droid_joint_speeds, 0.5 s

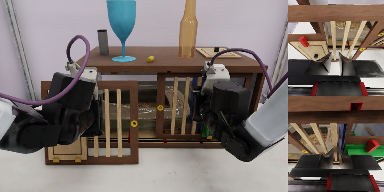R joints 32 98 31 66 29 0, 411 -150 154, 100 5 1, 5 -100 0, 18. L joints -43 72 28 20 -42 -16, 318 157 143, 96 2 -29, 2 -100 0, 27. Camera -145 6 425, 92 2 -40, 2 -100 0

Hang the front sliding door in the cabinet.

[-0.06, -0.04, -0.03, -0.02, -0.04, 0.02, 0.72, 0.00, 0.00, 0.00, 0.00, 0.00, 0.00, 0.69]
